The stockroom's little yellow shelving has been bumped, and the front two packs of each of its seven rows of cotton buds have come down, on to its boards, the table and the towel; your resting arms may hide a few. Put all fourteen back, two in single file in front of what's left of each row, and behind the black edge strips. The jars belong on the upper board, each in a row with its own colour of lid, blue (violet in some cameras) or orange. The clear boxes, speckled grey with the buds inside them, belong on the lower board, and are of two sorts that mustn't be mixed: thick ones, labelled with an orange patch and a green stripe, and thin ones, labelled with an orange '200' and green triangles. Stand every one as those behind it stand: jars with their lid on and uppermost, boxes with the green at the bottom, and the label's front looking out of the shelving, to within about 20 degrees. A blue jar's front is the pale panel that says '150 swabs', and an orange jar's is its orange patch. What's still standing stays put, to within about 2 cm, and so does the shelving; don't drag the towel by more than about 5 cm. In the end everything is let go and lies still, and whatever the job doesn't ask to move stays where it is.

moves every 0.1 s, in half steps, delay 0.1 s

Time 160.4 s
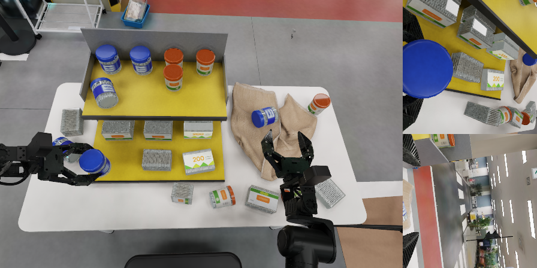C564 R574665343497500600599514503094e562662193 L433687317570566528535502406067e369607222

L533456555508478495490
L534454565505472493490
L533454553505478493490
L531452555508476495490
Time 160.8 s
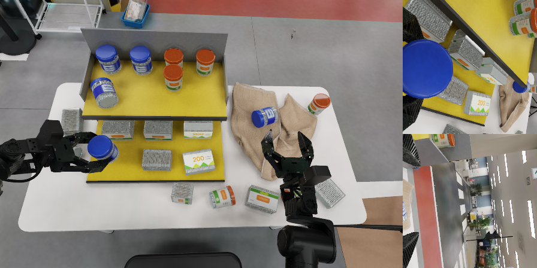C564 R574665343497500600599514503094e562662193 L438682325566564539549502413067e370608224

L534450563508472495490
L533452551508480495490
L531452553508478495490
L532450563506470497490
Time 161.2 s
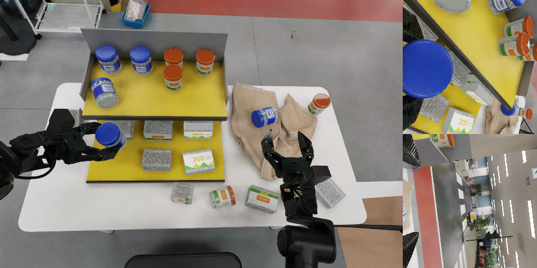C564 R574665343497500600599514503094e562662193 L443678334559563552565502424067e371612227

L533452551506478495490
L533448553508478495490
L528454564506470497490
L533454551506480495490e532544537
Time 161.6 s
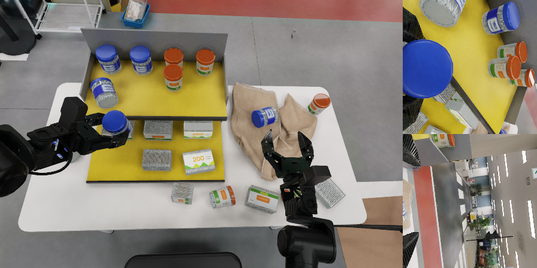C564 R574665343497500600599514503094e562662193 L447673344547562563579503438067e375618232

L529456556506476495490e540548542
L524460568504466496490
L527464550504480496490
L519462556504476496490
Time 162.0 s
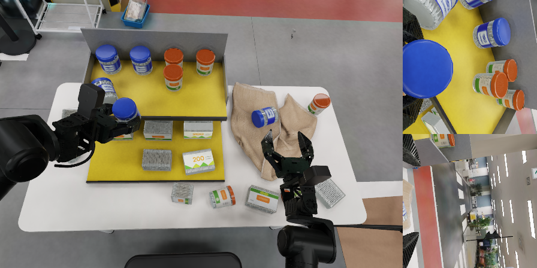C564 R574665343497500600599514503094e562662193 L453669353536561570588502453067e384628242

L514468569500464498490
L525468574500464496490
L515470577500462496490
L507480572496462496490
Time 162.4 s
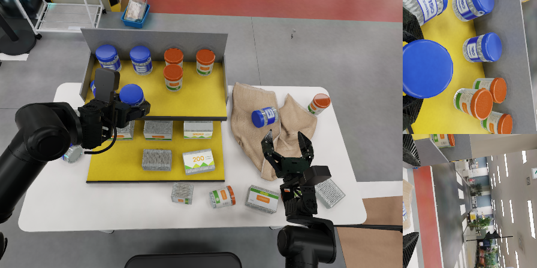C564 R574665343497500600599514503094e562662193 L456667365518563576597502476067e397634253

L504484570493462495490
L496486567496462496490
L495486557496468496490
L496488541498476496490
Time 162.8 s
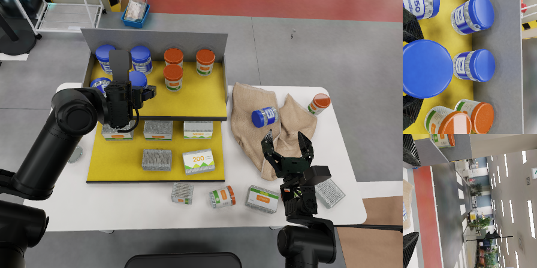C564 R574665343497500600599514503094e562662193 L455667378496567574600501504067e413636264

L495486535498480496490
L493488531498480498490
L493484531498482498490
L494486527500486496490
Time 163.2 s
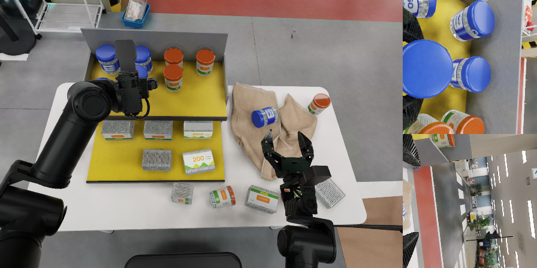C564 R574665343497500600599514503094e562662193 L455668382488569571599501515067e420635269

L494484519502490496490
L492486517500490498490
L492486519500488498490
L494486523500488498490
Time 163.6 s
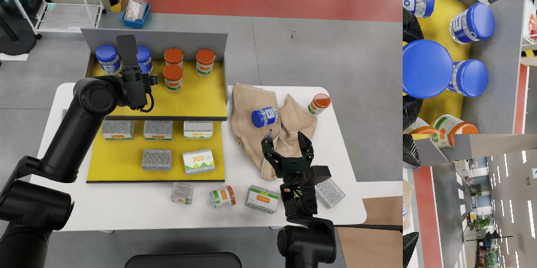C564 R574665343497500600599514503094e562662193 L454668385484570569598501522067e424633271

L496486520500488498490
L495486514502492498490e501482512
L499486508e491486507
L492488505
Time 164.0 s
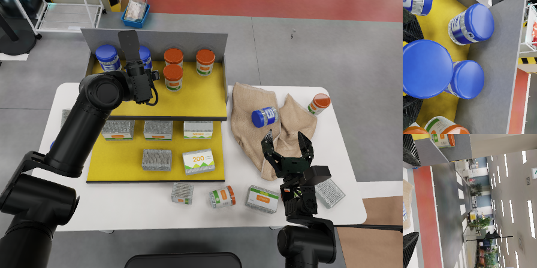C564 R574665343497500600599514503094e562662193 L454668387480571567596501527067e427631274

L497486506
L497484506
L497484506
L496490504
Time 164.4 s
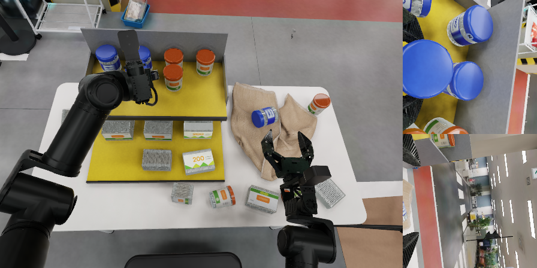C564 R574665343497500600599514503094e562662193 L454667387480571568596501528067e426630274

L498494502
L500496502
hold
hold
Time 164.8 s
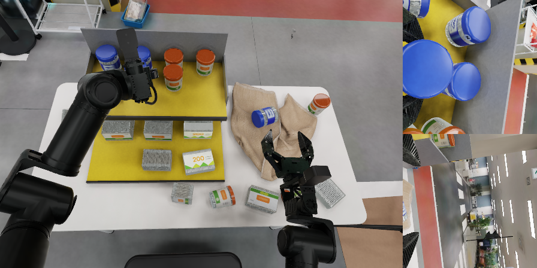C564 R574665343497500600599514503094e562662193 L453666388480571568596500528067e426630274

hold
hold
L502516502498502498490
L503528506496502496490
L501528506
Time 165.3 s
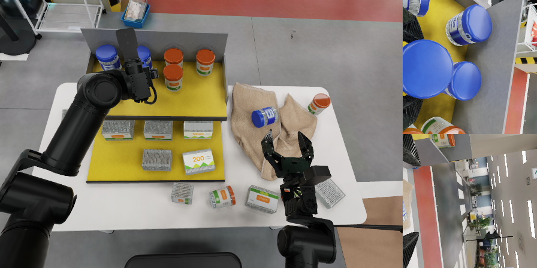C564 R574665343497500600599514503094e562662193 L453668388481571568596499527067e426630274

L503522506
L503520506
L502518504e494492503
L502516504e492492503
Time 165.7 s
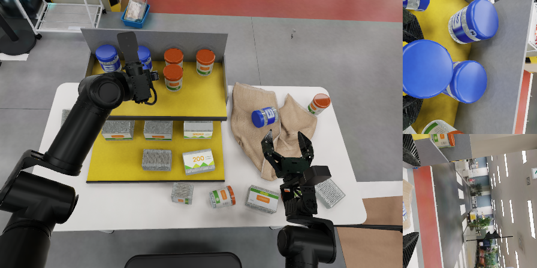C564 R574665343497500600599514503094e562662193 L454673389482572567596498528067e427629274

L499514506
L498516504
L498512502
L500512500498502500514
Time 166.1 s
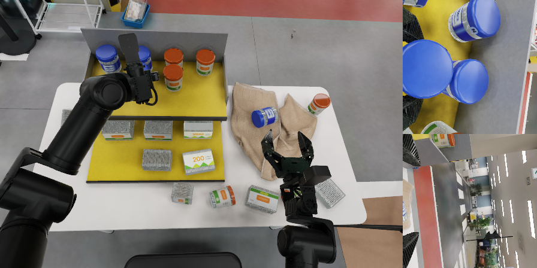C564 R574665343497500600599514503094e562662193 L454674391482572567596498528067e426628275

L502512498498502500513
L500512496498502500512
L502508498498500500506
L502508496
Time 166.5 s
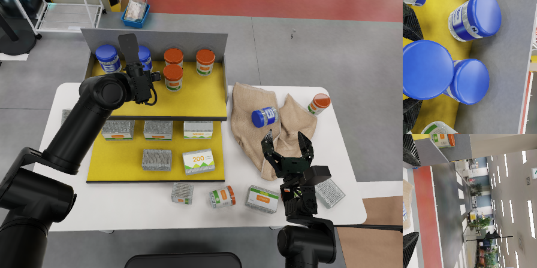C564 R574665343497500600599514503094e562662193 L453675391482572567596498527080e426628275

L502504498
hold
hold
L505486486
L507470471
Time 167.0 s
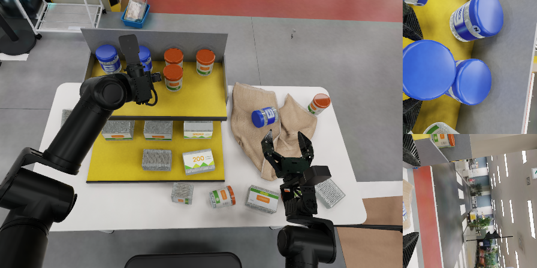C564 R574665343497500600599514503094e562662193 L454675389482573566596499527080e426629274

L512452459
L512442451
L508434459502518500500
L500430474504532500500
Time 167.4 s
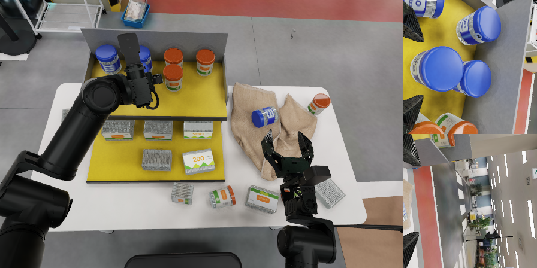C564 R574665343497500600599514503094e562662193 L458665380486573567598499521080e421630272

L478444498504536502506
L475458514502536502506
L465476517498536502508
L462484520498536504505
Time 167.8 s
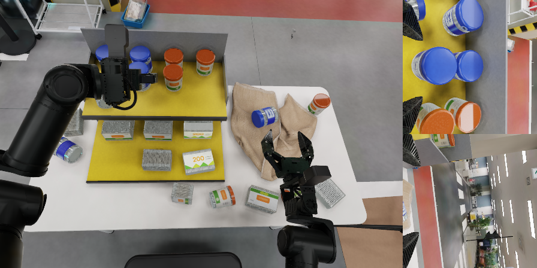C564 R574665343497500600599514503094e562662193 L455658380503573568600498497084e412624272

L453490516496534504505
L457492510496534504500
L452496506495534507506
L454502502493536509505
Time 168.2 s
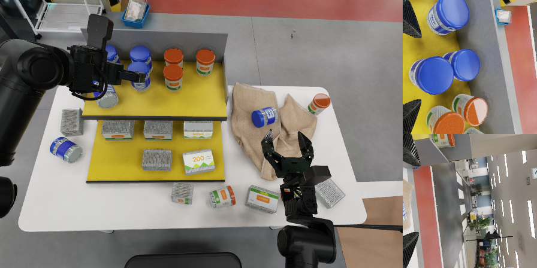C564 R574665343497500600599514503094e562662193 L449657382521575563595499470090e404613273

L452504498493534511500
L453506494493534511500
L453510488493536509500
L451510486493534511500
